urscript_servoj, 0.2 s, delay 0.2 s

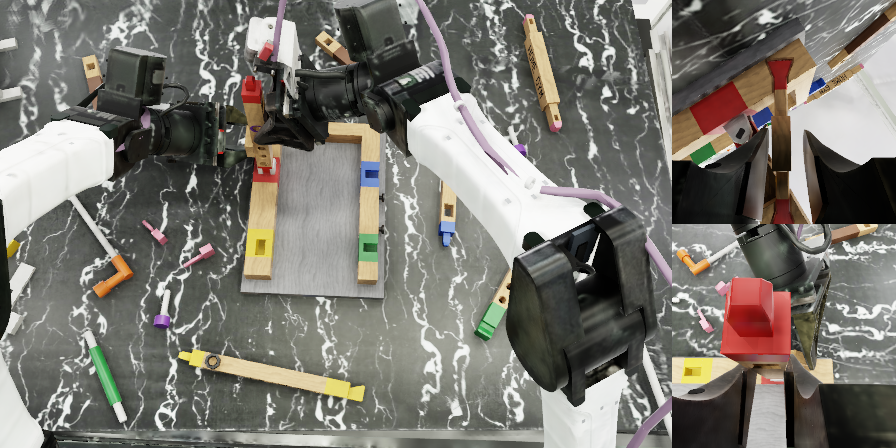R joints 30 125 104 -21 -53 -36, 417 69 164, 0 92 -40, 100 0 0, 20. L joints -12 117 74 -10 29 -100, 450 92 75, 40 -58 -72, 86 -4 51, 24. Camera 61 -27 803, 34 0 -94, 4 -100 2
servoj([0.5232, 2.1883, 1.8132, -0.3592, -0.9238, -0.6234]) # right
rq_move(198) # right
servoj([-0.2119, 2.0497, 1.2865, -0.1782, 0.5033, -1.7514]) # left
rq_move(187) # left

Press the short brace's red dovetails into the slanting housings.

servoj([0.5311, 2.1970, 1.8156, -0.3511, -0.9365, -0.6299]) # right
rq_move(234) # right
servoj([-0.1054, 1.9563, 1.2101, -0.2201, 0.5581, -1.6590]) # left
rq_move(188) # left
